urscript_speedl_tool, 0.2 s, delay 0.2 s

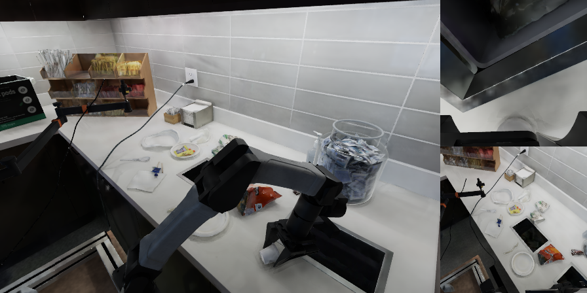R 131 552 371, -26 96 -9, 32 0 -95, 53. Camera 575, -1 49 87, 100 2 0

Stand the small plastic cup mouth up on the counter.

speedl(in_tool([0.000, 0.000, 0.000, 0.00, 0.00, 0.00]), a=5)
rq_move(104)
